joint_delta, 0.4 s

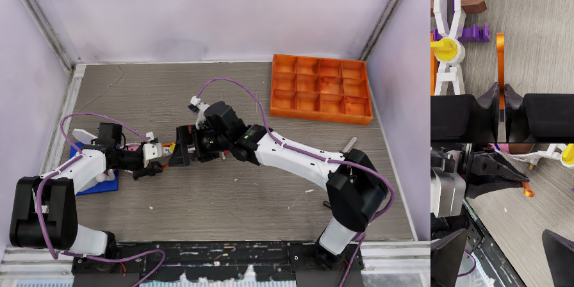R joints 48 96 69 -11 -22 35, 240 89 169, 20 80 -56, 49 -58 -65, 89. L joints -4 84 39 -24 52 69, 263 172 62, 17 -80 -57, -98 -16 -7, 6. Camera -162 -9 962, 49 1 -87, -1 -100 -2

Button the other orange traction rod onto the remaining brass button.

R498496500496498498501 L520562530520551481494
